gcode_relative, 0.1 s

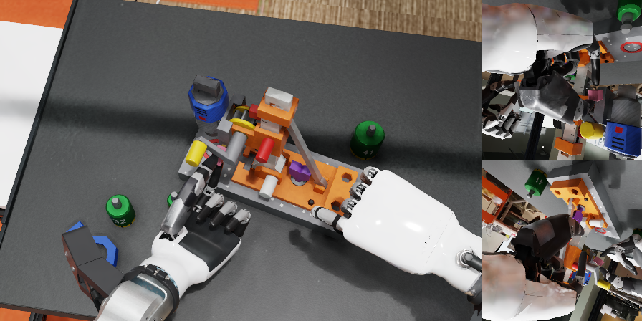R 313 -99 130, 32 56 -76, 14 77 62, 29, tips 11 83 183, 0 126 183, -11 82 116, -28 85 117, -46 87 119. L 372 38 117, 94 -21 27, -24 14 96, 25, tips 6 -83 183, -4 -125 180, -16 -84 118, -33 -83 117, -51 -87 118. Camera 93 -33 765, 40 6 -91, 14 -99 0

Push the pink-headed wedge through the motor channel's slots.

T1 G91 G1 X0.0 Y0.0 Z0.0 A0.0 B0.0 C0.0 S34.8
T2 G91 G1 X0.7 Y-0.7 Z0.0 A0.0 B0.1 C-0.1 S31.0
